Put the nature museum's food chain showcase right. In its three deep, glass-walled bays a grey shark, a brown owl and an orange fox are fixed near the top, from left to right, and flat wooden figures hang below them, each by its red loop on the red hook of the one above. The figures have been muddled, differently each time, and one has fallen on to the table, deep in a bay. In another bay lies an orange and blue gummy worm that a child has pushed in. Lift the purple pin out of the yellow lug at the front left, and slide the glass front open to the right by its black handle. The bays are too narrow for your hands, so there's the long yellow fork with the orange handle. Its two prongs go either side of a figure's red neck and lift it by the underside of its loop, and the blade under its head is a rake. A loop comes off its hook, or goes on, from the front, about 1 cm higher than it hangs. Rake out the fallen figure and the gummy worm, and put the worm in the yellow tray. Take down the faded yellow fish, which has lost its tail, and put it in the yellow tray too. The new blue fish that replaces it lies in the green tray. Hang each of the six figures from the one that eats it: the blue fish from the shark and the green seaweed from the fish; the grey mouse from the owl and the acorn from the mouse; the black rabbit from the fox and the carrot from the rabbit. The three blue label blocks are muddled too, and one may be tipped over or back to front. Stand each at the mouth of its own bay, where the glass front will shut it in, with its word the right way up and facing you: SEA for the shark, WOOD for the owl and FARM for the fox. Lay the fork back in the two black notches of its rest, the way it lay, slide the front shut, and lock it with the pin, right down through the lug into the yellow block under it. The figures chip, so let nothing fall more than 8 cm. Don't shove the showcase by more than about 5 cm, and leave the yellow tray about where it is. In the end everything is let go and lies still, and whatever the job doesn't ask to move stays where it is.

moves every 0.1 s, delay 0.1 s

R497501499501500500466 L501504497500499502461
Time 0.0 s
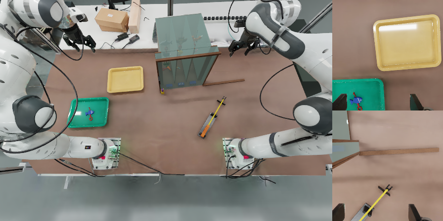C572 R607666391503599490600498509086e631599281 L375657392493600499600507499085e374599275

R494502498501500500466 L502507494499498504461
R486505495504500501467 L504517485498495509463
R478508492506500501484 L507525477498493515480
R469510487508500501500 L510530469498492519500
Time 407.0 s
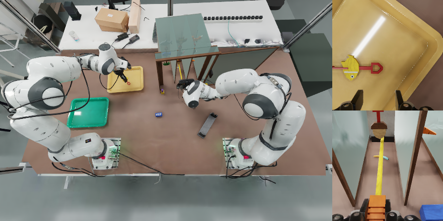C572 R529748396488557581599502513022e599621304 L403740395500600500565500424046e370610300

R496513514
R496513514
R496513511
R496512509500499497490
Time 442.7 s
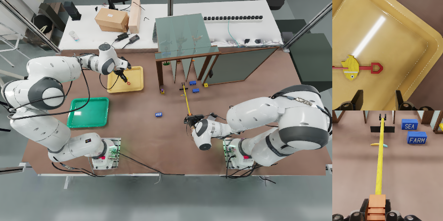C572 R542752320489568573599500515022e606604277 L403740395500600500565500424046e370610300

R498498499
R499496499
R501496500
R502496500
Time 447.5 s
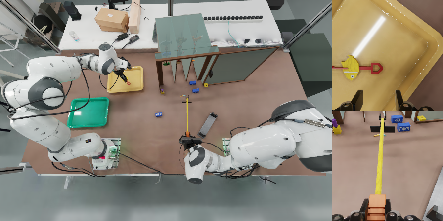C572 R534736281502567574600501497022e606601261 L403740395500600500565500424046e370610300

R503498500
R502499500
hold
hold
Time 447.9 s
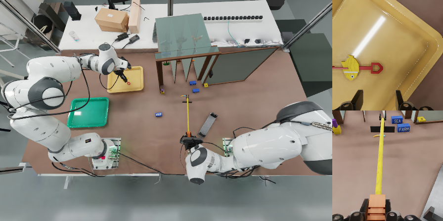C572 R535735281502567574600500498022e608601260 L403740395500600500565500424046e370610300

R499502499
R499502499
R512501507500505499490 L503500497500501500491
R525499515501510499490 L507500493500501499491
R528498518502510499490 L508500492500501499492
R535495523504512499490 L514499484501502499500
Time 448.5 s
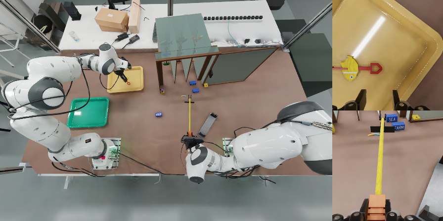C572 R540736282507568573600499492022e609600259 L404740395500600500565500424038e370610300

R540494524504514500490 L519498478501503498500
R545493525505517500490 L523496472501504498500
R535493520505513501490 L518493474501503498500
R536493518505514501490 L520491470502503498500
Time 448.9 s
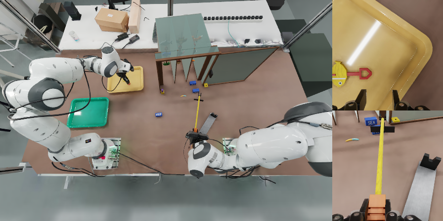C572 R550736288517567572598496480022e612599258 L410741391502600501562499422038e371610299

R538494517504515502490 L524490466502504498500
R543494518504517502490 L528491460502505497500
R534494516504514502490 L522491466502504498500
R535494514505514502490 L522492467502504498500
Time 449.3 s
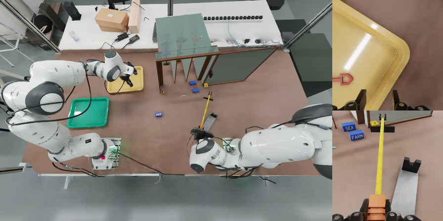C572 R560736292528566570594496466022e616598256 L418741384505600502560498420038e373607295

R537494512504515502490 L524492467503505498500
R542495512504517501490 L530493465503506498500
R534494511504514501490 L523494471502505499500
R525501509505510501490 L525494472502505499500
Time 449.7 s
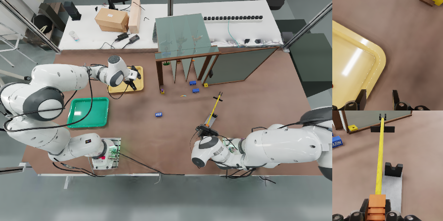C572 R571736295538565566588497453022e620597254 L427741376508600503556498417038e376605291

R518508506504507501490 L527494473503504498500
R515515504504507501490 L533495471503504497500
R511515504503505501490 L525495475502503498500
R506523503502503500490 L527495477502503499500
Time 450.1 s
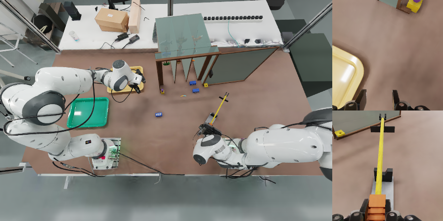C572 R577737296542564565584499446022e620597253 L437741369511599505551498414038e379604289

R501530502 L530495479503503499500
R498538502 L536496479503503498500
R497535502 L529496482502502499500
R496527502 L531498484502503499500
